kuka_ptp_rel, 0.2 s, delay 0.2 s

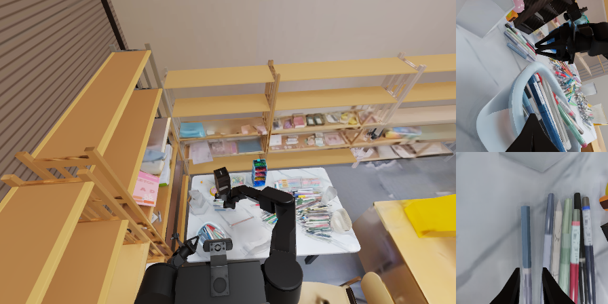R joints -67 19 97 -61 -60 33 36, 501 -26 60, 7 42 -90, 99 -13 1, 20. L joints -26 -4 4 120 60 -4 -44, 288 135 127, 76 -57 -32, -11 -59 80, 0. Camera -125 -39 1252, 67 -2 -74, -7 -100 -3

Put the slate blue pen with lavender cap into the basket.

R: PTP_REL {A1 0.41, A2 -0.47, A3 0.21, A4 1.06, A5 0.57, A6 0.17, A7 -0.82}
R: GRIP(21.4)
